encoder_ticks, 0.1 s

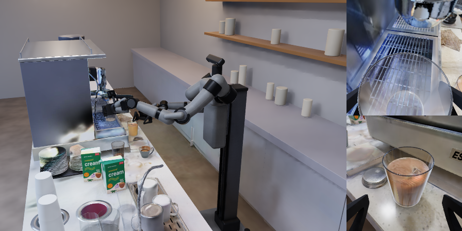R joints 39 47 46 -118 42 7 -63, 433 -358 78, 71 66 -26, 68 -73 0, 89. L joints -42 -7 -28 -74 11 35 -45, 643 -199 234, 25 -88 -40, -96 -28 1, 82. Torso joints 648. Base. Camera 836 1670 873, -29 -89 -34, -95 31 0
2497,2585,2571,706,2525,2126,1331,89,1566,1974,1731,1206,2168,2441,1542,82,648,0,0,2048

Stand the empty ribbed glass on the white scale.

2534,2584,2650,660,2561,2169,1306,90,1566,1974,1731,1206,2168,2440,1543,73,648,0,0,2048
